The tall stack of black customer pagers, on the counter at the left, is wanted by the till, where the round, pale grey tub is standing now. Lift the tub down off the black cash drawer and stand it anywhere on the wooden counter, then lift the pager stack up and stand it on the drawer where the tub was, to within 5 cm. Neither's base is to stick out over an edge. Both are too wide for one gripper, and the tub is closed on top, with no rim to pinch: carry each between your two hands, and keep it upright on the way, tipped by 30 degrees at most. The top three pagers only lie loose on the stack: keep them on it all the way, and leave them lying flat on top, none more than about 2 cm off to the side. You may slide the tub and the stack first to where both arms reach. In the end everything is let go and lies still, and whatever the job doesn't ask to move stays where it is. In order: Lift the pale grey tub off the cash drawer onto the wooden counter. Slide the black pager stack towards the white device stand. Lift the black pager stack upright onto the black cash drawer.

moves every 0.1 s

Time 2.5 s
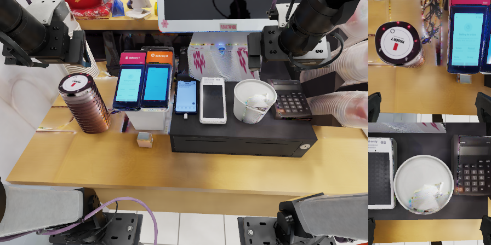C552 R549568339504589545600498495090 L436565343500588547600500498090

R501503500500498501492 L506501505500504500492
R501507500500496503492 L513502510499509500492
R502512500500493505495 L523504519499516500495
R503513500502490506500 L533503525500522500500
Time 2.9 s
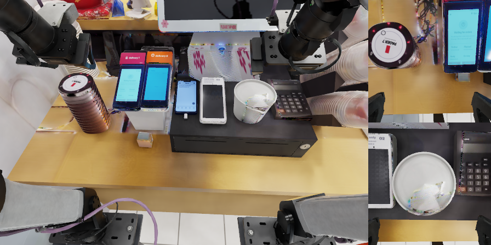C552 R550571340501590543600500496082 L438567345503590544600500493083

R500506500503491505500 L526497521502517500500
R498505501505489505500 L529494521504518500500
R497506503506487506500 L532494521504520499500
R499506502504490505500 L528494518504518499500
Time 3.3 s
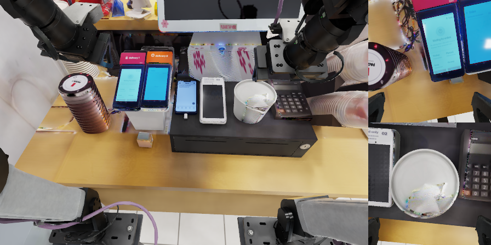C552 R552576339493589544600506504082 L449570351511591541596500472082

R498505502505489505500 L532497519503519499500
R497505503507487506500 L536498519503521499500
R498505501506489505500 L532495517504518499500
R498504501507489505500 L535498516504519498500
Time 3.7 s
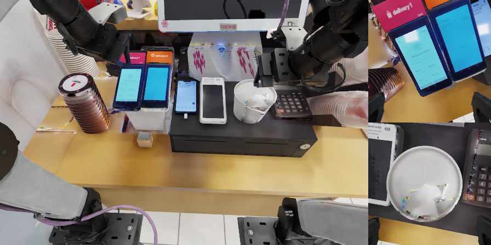C552 R553579339485588546599510512082 L458572356518591537590500456082

R497502502509488505500 L537499515504520498500
R498502501507490504500 L533496513504518498500
R498502501508489504500 L538498514503520497500
R496501502509488504500 L540499513503520497500
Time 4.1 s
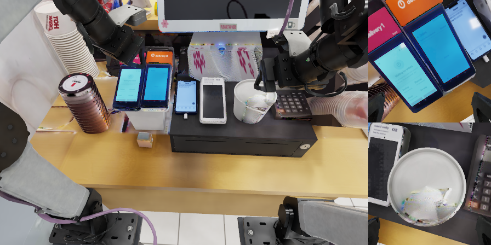C552 R553581340479584549597513520082 L467574359524591533581500441082

R497502500508490504500 L536498511503518497500
R497501500509489503500 L541500509503520497500
R497501501511489504500 L542501508503520497500
R498501500510490503500 L538499507503518497500
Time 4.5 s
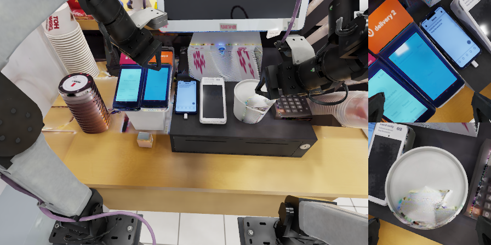C552 R554584339473581552595515527082 L479577361530591528569499428082

R498501500510490503500 L542501505503519496500
R497499501511489503500 L543502504503520496500
R497499501510490503500 L539501503503519496500
R497499500511490502500 L543502502503520496500
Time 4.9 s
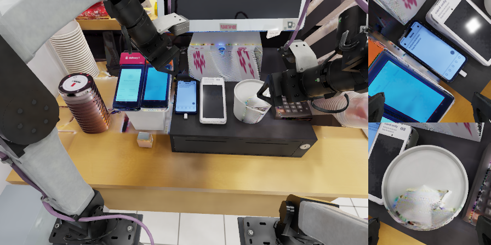C552 R555586339468576556593515534082 L490580361535591522555499416082

R496499500512490502500 L544503500503520496500
R497499499511490502500 L541502500503519496500
R497498499511490502500 L544504497502519495500
R497498499512490502500 L544505496502520495500
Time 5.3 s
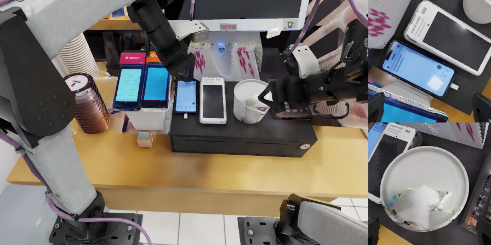C552 R556587339463571560590513541082 L502584360539591515539499408082

R497499498511491502500 L542504495502518495500
R496498498511491501500 L544504492502520495500
R496497499512491501500 L545505490502520495500
R497498498512491501500 L542504491501519495500
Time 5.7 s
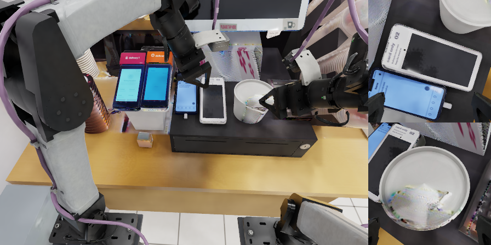C552 R556589338460566563588510546082 L514588357542590508522499402082

R497498497511492501500 L540505490501518495500
R496497498510492501500 L535504490501516495500
R495496498509493500500 L530503490501514495500
R496497498508494501500 L527500491501512495500
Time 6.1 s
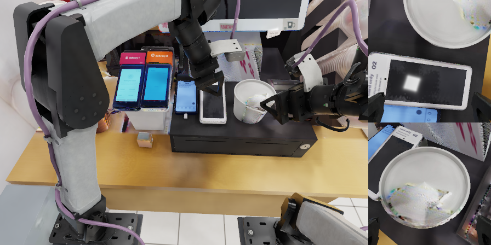C552 R557590337457562566586506551082 L523591354544590502508498400082

R496497498507495501500 L523499494500510495500
R497497498506495501500 L520498495500509495500
R496497498506495501500 L518498495500508496500
R496497498505496501500 L516498494500507496500
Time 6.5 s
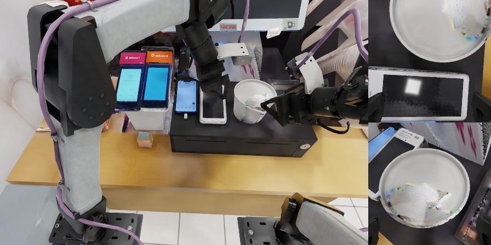C552 R557590337456559567585503553082 L527592352545589500502499400082

R496497498505496501500 L516498494500507496500
R496497498505496501500 L516498494500506496500
R497497498504497501500 L516499495499506496500
R497498498503497501500 L514498496499505496500
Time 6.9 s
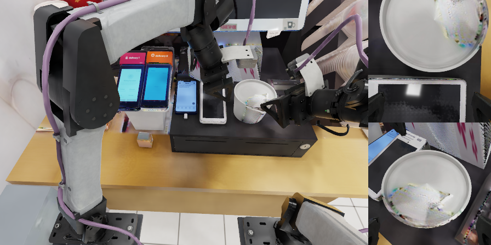C552 R557590337454557568584502555082 L529593351545589498498499400082

R498498499 L511497498499504496500
L508496498499504496500
L508495498500503496500
L508495498500503496500
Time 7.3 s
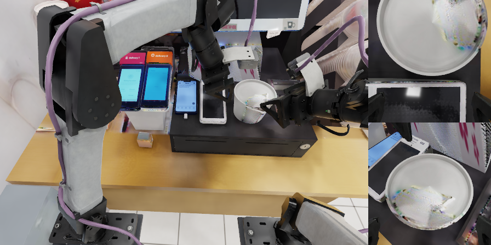C552 R556589337452555569583501556082 L530593351545589497497499400082

L507495499499503497500
L506496498499503497500
L504497498
L501501496
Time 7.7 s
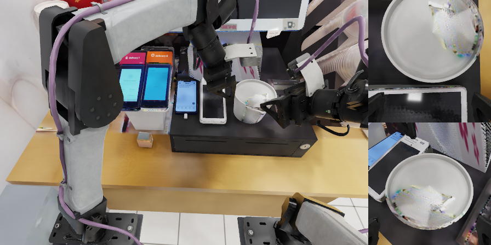C552 R556589337452555569583501556082 L532592351549587497495499400082

L500501497
L499502498
L498502499
L498502500
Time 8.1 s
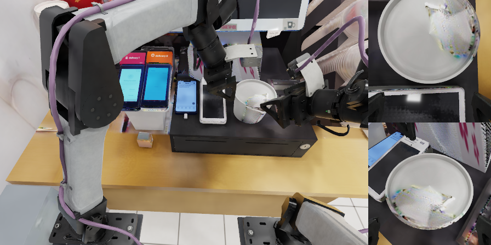C552 R556589337452555569583501556082 L532592350549587496494498400082

hold
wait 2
R500510503 L502508502
R501519505499498500500 L505516503500501501500
R500528508499497500500 L509525504500503501500
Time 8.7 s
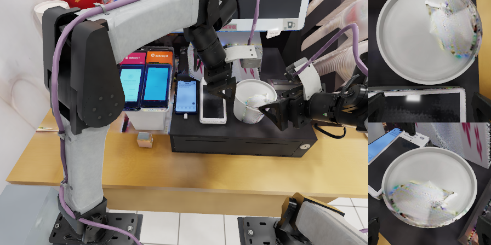C552 R556593337452556567582503556082 L532594351548588495493498400082

R500530510501495499500 L511532504501504501500
R497520514503494499500 L514527504501505501500
R494509519505493498500 L516518505502504500500
R492498518506492499500 L518507503502504498500
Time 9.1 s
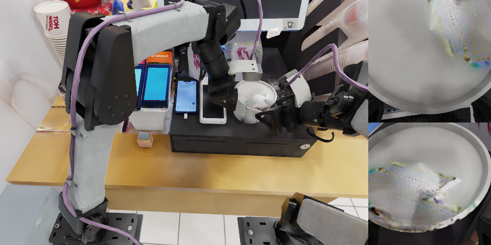C552 R556602340449558564581506559082 L536603350545589491489495401082

R489494514506492500500 L519498501503503495500
R491491510506493501500 L517493499502503494500
R491489508506494501500 L516493497502503494500
R492483504504495501500 L509487496500502496500
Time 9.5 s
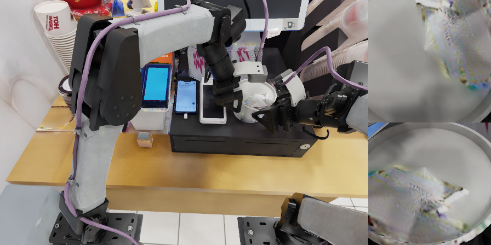C552 R554603342446556562578506562082 L539603350547588490487496401082

R492477501503496501500 L505481494499501498500
R492470500502497501500 L502475493
R492465499502497501500 L501473492
R491462500503497501500 L501472492
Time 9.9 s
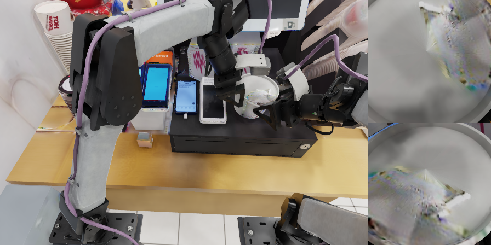C552 R554597342446556562578505563082 L539597350548587491487497401082

R491462500502497501500 L501471492
R492465501503496500500 L502473493499501498500
R492467502504496500500 L504476495
R492476501503497500500 L504485494
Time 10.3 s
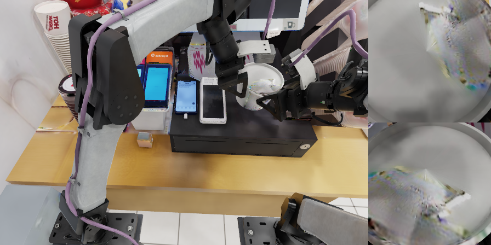C552 R554590342446556563578504563082 L539589351549587492487499401082

R492482501503497500500 L504491493
R491487500503497501500 L503497492
R492487500503497500500 L504498493
R492487501504497500500 L505497494
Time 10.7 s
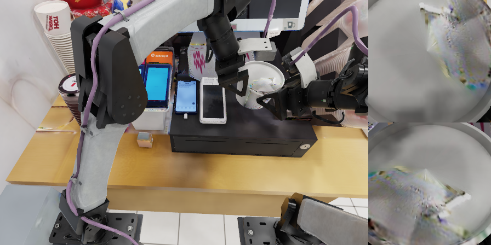C552 R554589342446556563578504563082 L539588350548587492487498401082

R492487501504497500500 L505497494
R493487502504497500500 L505497495499501497500
R494488502504497501500 L506497496500501497500
R494489502503497502500 L506497496500501497500
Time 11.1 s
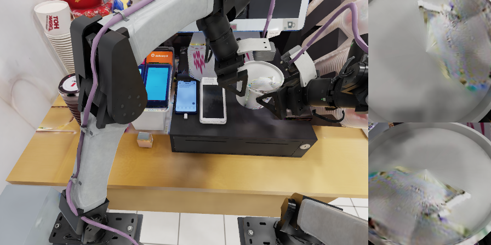C552 R554588342447557563578503563082 L539588350548587491487497401082

R495491502503497502500 L506497496500502497500
R495492501503497502500 L506498496500502497500
R494493501503497502500 L506497496500502497500
R494494501503497502500 L505498495500502498500
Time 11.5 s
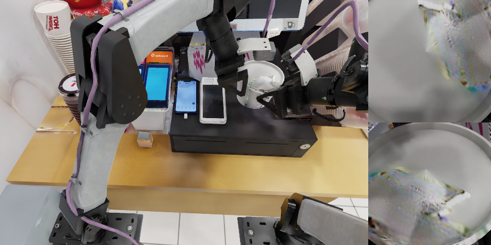C552 R554588342447557563578503563082 L539588350548587491488497401082

R494494501503497502500 L505497495500502497500
R495494501503497502500 L505497495500502498500
R495494501503497502500 L505497495
R494493501503497502500 L505497495
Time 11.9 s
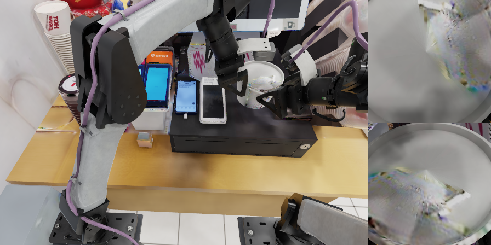C552 R554588342447557563578503563082 L539588350548587492488497401082

R494493501503497502500 L505497495
R495494501503497502500 L505497495
R495494501503497502500 L505497495
R495494501503497502500 L505497495
R490494498502498502500 L501495494501502496500
R485494496502500502500 L498493494503502495500
R475494490 L486493488502501495500
R469496486501501503500 L479493483502500496500
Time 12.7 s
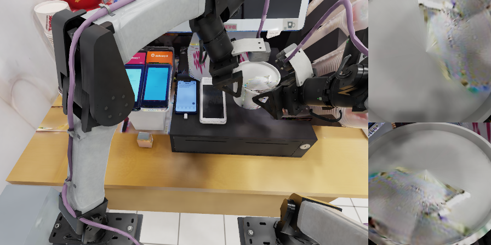C552 R549586340448557563578501563082 L534588348549587493488498401082

R465498485501500504500 L473496479501499497500
R466499487501499504500 L472496480501498497500
R473499491502500503500 L479496484502498496500
R473498494503500503500 L478497484502498496500
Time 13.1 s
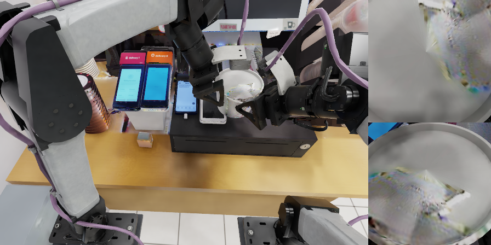C552 R538586333445558560575503566082 L522587341548587494492497400082

R472497495504501502500 L476497483502498496500
R474496497504501502500 L477497484502498496500
R473494499506501503500 L476496484502498496500
R472494502507502503500 L475497484502499496500
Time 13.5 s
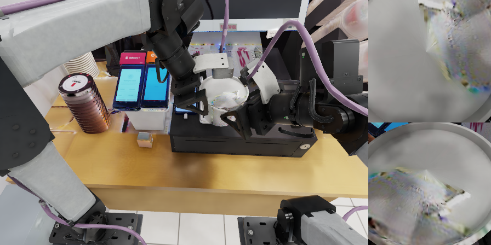C552 R528587327442559557573505569082 L512588334548588495496496400082

R473495504508502503500 L476498485502499496500
R471494505509502503500 L474499485502499496500
R469494506509502504500 L473499484502499496500
R471494508510502504500 L475499485501500496500
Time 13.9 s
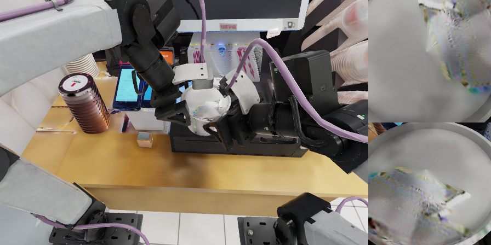C552 R519588322440559554570505571082 L503589329548588497500496400082

R468492508510502505500 L473500483501500496500
R465491508511502505500 L472500481501501495500
R466490508511502506500 L473501481500501496500
R463487510511503507500 L471501481501502496500
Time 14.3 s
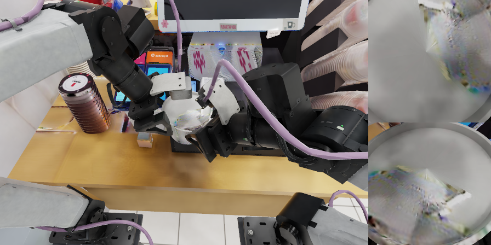C552 R508590317437559551565505575082 L491591323548588499505497400082

R460486511511504509500 L470501482501504495500
R461485512511504509500 L472501482500505495500
R458483513511505510500 L471500483500506495500
R456482514511506510500 L470500484500507495500
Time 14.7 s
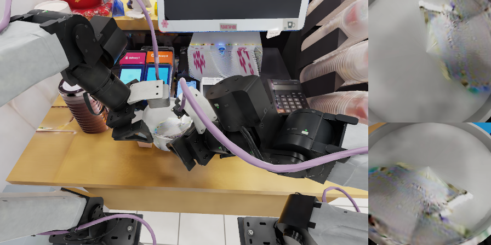C552 R496593314436560548563505578082 L480593320547588500506497400082

R458481514511506511500 L473499484500507494500
R456479515511506511500 L471500488501506495500
R454478515510506512500 L470500491502505495500
R455477515510505512500 L472500492502504495500
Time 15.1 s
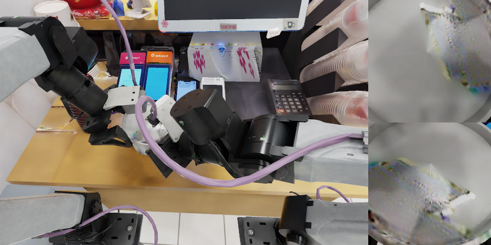C552 R485596312436560548562503578082 L468595318547588500505498400082

R459487514509504513500 L477511496503502495500
R464496513509504513500 L482522501503500495500
R469498512509503513500 L487523502503499495500
R477505512509502513500 L495527502502498496500
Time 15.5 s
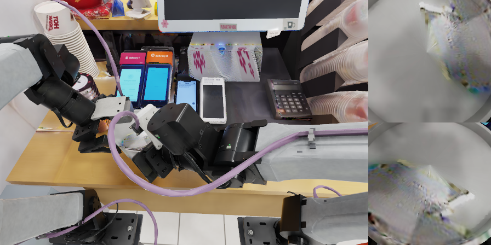C552 R478601312437560549562502578082 L461601318548588502505500400082

R483509512509502513500 L502531502501498496500
R486509511508501513500 L504531501500498495500
R487512510508501512500 L505532500499498496500
R488514510508502512500 L505533499498498496500
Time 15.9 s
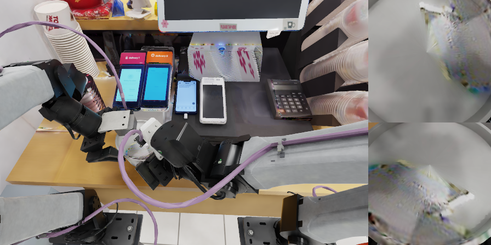C552 R478612312437560549562502578082 L461611318548588503505501400082

R489511510508502512500 L505530499498498496500
R489509510508502511500 L504527498498497496500
R490505511508502511500 L504523498498497496500
R491503511508502511500 L504520498498497496500
